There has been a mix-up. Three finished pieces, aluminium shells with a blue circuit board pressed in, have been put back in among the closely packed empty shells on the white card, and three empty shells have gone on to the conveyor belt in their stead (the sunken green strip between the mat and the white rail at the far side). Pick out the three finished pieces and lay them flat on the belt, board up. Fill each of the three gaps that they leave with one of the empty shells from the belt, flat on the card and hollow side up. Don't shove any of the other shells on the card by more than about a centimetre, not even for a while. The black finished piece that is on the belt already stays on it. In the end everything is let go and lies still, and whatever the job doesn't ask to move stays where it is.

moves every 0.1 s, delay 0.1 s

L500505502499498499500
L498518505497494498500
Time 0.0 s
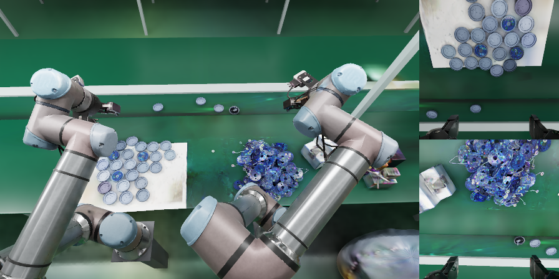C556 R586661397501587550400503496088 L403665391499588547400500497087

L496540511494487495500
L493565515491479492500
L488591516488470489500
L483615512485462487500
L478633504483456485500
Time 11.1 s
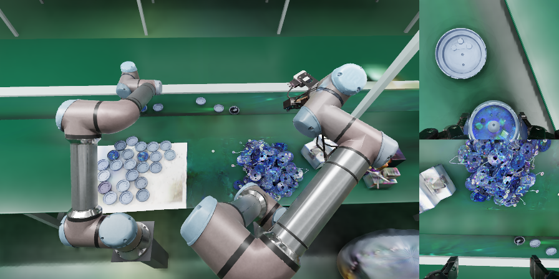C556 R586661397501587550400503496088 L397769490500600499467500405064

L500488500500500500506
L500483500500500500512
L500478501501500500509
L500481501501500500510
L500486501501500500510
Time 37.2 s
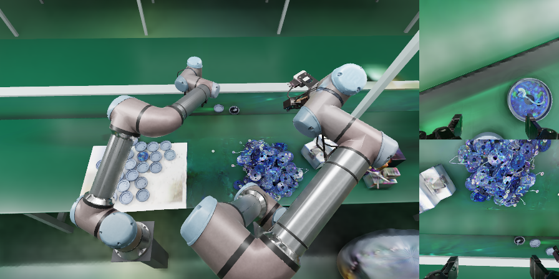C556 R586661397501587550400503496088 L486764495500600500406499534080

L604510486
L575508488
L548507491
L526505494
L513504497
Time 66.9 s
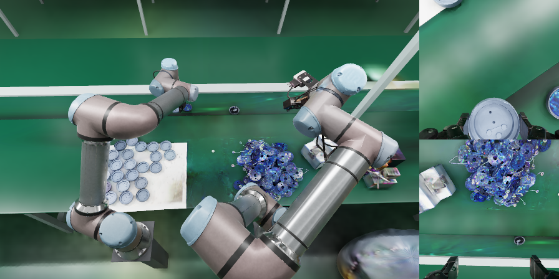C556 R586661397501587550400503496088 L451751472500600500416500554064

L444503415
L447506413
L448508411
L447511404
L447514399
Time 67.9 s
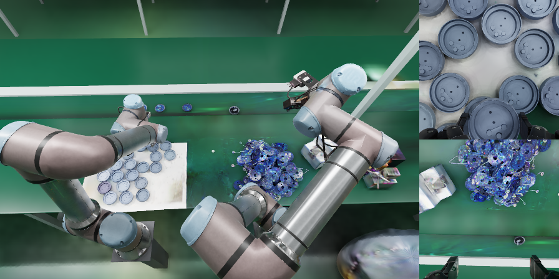C556 R586661397501587550400503496088 L419756415500600500416500554064

L481511456
L488507472
L493504484
L496502492
L497501496
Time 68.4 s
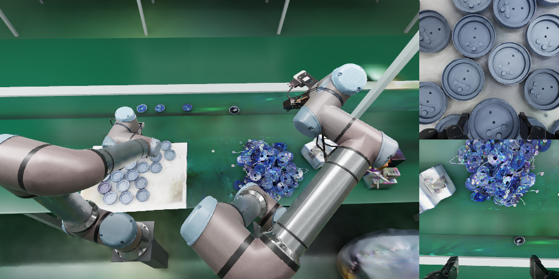C556 R586661397501587550400503496088 L414759402500600500416500554064

L498501498
hold
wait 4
L500505501
L501511501
L501513501
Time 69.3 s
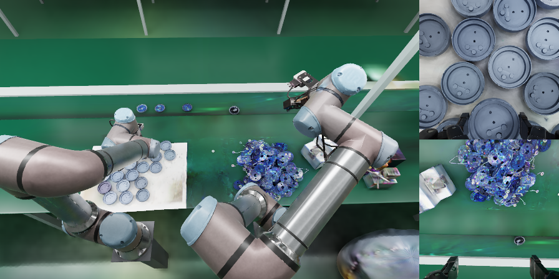C556 R586661397501587550400503496088 L414760402500600500416500554064

L500513500
L500512499
L500511499
L500511499
L500511499
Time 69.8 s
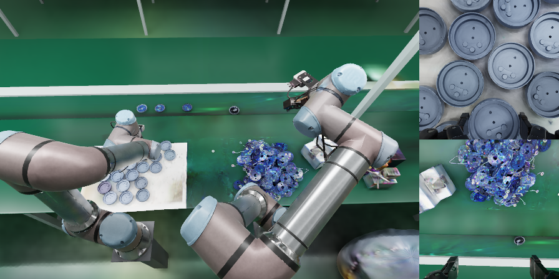C556 R586661397501587550400503496088 L414763402500600500416500554064

L500511500
L500510500
L500507500
L500504500
L500501499499500500514
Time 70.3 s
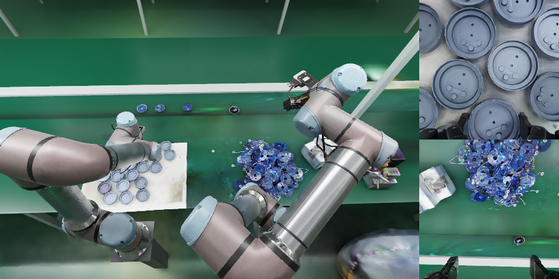C556 R586661397501587550400503496088 L414766402500600500416500554064

L500499499
L500493499
L501487500
L501486500
L501483500500500500509
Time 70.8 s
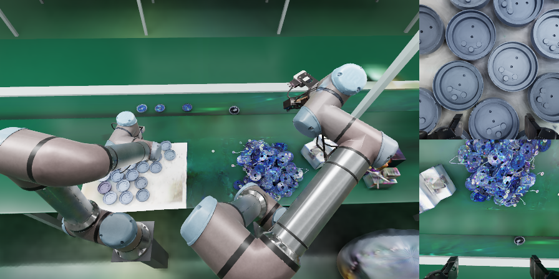C556 R586661397501587550400503496088 L413765401500600499416500554078

L501481500500500500510
L501478501501500500510
L501476501501500500510
L501478501
L501478500
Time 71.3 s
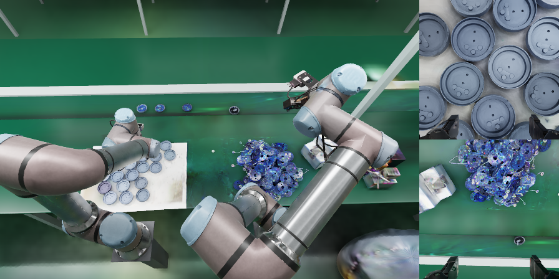C556 R586661397501587550400503496088 L414759401500600500416500554087

L501477500
L501476500
L501475500
L501478500
L501484500
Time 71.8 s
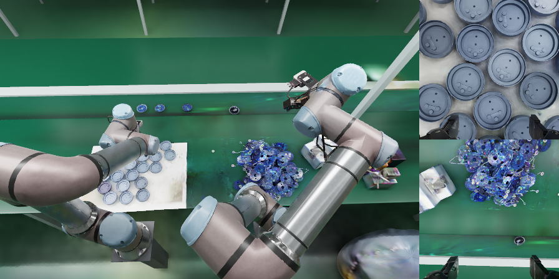C556 R586661397501587550400503496088 L414753401500600500416500554087

L501490501
L501494501
L501497501
L501498500
hold
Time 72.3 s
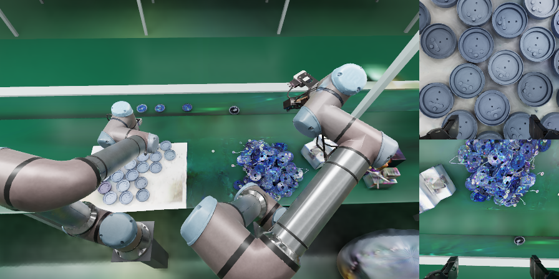C556 R586661397501587550400503496088 L414750402500600500416500554087

hold
hold
hold
hold
hold
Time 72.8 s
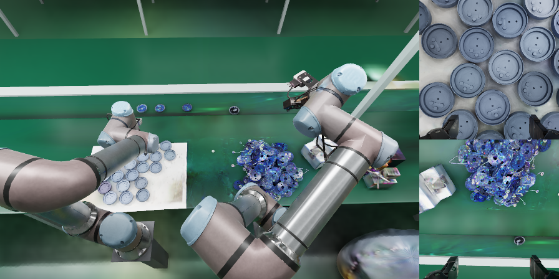C556 R586661397501587550400503496088 L414749401500600500416500554087

hold
hold
hold
hold
hold
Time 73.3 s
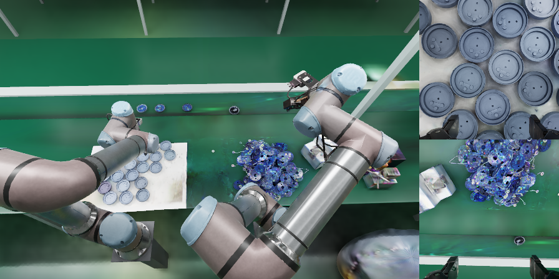C556 R586661397501587550400503496088 L414749401500600500416500554087

done
